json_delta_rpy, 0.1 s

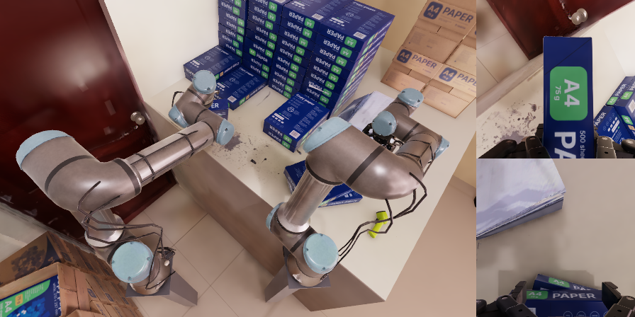R 438 -643 182, 0 0 -100, -94 -35 0, 88. L 617 93 282, 49 11 -86, 86 8 50, 51. Camera -190 -11 1082, 56 -4 -83, -5 -100 1

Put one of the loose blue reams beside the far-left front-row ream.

{"left": {"position": {"x": 3.7, "y": -2.4, "z": 2.4}, "rotation": {"roll": 0.1, "pitch": 0.0, "yaw": 4.2}, "grip": 0.14}}
